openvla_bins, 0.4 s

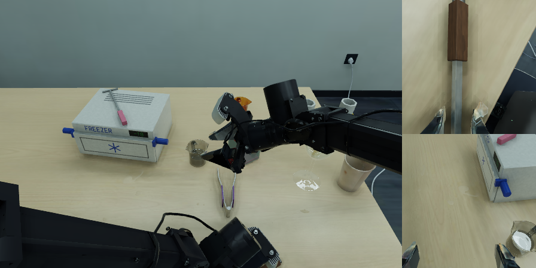R 23 27 615, -84 21 50, 28 -62 73, 65. L 82 299 560, 43 51 74, 48 57 -67, 24. Camera 605, 0 -76 -65

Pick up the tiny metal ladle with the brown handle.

128 128 128 128 128 128 190 128 128 129 128 128 128 65
